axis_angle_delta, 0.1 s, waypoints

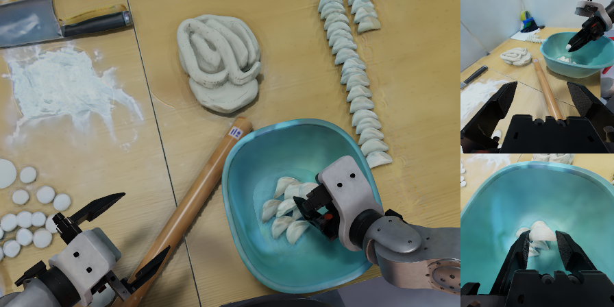R 192 -130 74, 63 32 -71, 35 -93 -12, 38. L 198 96 140, 45 -78 -44, -89 -45 -11, 82. Camera 114 5 723, 24 -6 -97, -26 -97 0

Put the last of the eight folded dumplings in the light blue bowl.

right position: -0.7 1.2 -1.7; rotation: 0.05 0.79 0.62 3.1; gripper: 3.7
left position: 0.0 0.0 0.1; rotation: -0.19 -0.31 -0.93 0.5
